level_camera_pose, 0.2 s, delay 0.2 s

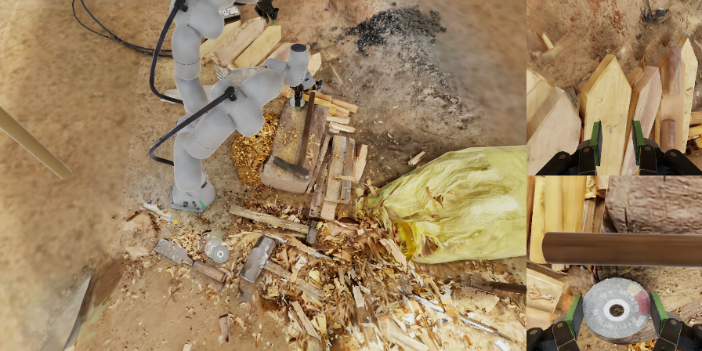R 180 1372 1115, 9 99 -5, -13 -4 -99, 77. L 39 1241 1556, 29 95 9, 84 -21 -50, 37. Camera 1524, 0 89 45, 100 0 0
R545843529509599495487496401077 L510810639529595509584479450037

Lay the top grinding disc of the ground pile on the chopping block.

R545844529511599495486497401066 L510810639529595509584479450036
